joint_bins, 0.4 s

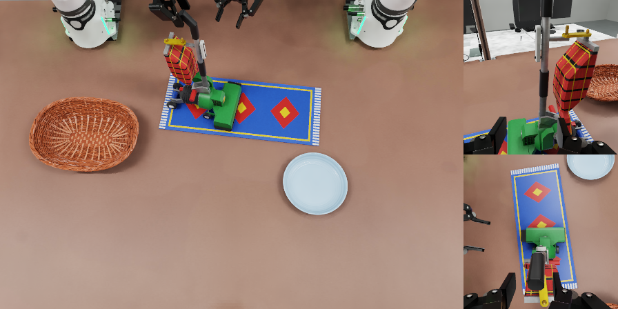R joints -52 45 124 -120 -35 105 6, 286 -107 428, 3 26 -97, 98 -22 -3, 46. L joints -64 -2 -30 -141 88 121 -135, 169 -6 270, 84 -37 -40, -41 -91 -1, 59. Camera 844 27 1039, -33 -2 -94, -2 100 -2

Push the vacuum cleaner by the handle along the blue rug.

128 129 126 126 128 131 127 130 128 128 128 128 128 128 128 172
